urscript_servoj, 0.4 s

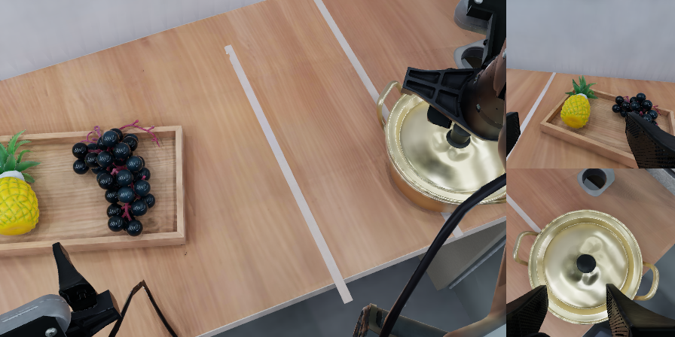R joints -41 63 -46 -1 56 2, 182 -310 167, 30 -26 -92, -66 -75 0, 52. L joints -2 2 0 11 20 -16, 180 166 153, 96 7 -28, 9 -99 6, 92. Camera -30 8 654, 43 -16 -89, -34 -94 0
servoj([-0.7166, 1.1057, -0.8028, -0.0249, 0.9703, 0.0381]) # right
rq_move(112) # right
servoj([-0.0271, 0.0321, -0.0032, 0.1987, 0.3554, -0.2814]) # left
rq_move(0) # left

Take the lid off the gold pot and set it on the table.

servoj([-0.7297, 1.1835, -0.7698, -0.0255, 0.8623, 0.0360]) # right
rq_move(114) # right
